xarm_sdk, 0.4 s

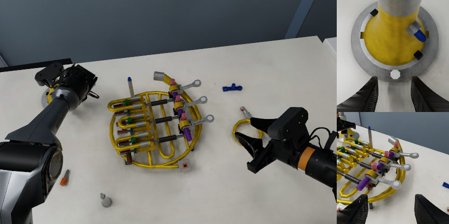R 267 -192 198, 77 48 -42, 53 -85 0, 49. L 534 254 43, 42 28 -86, 57 -82 1, 36. Camera -5 37 736, 54 -9 -83, -17 -99 0
right.set_servo_cartesian([267.3, -192.2, 198.4, 179.9, -65.4, 32.1])
right.set_gripper_position(421)
left.set_servo_cartesian([534.1, 254.0, 43.1, 179.4, -30.6, 35.0])
left.set_gripper_position(310)

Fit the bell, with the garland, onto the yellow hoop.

right.set_servo_cartesian([267.3, -192.1, 198.6, 179.9, -65.4, 32.2])
right.set_gripper_position(427)
left.set_servo_cartesian([531.9, 249.9, 48.6, 179.0, -30.6, 35.2])
left.set_gripper_position(315)
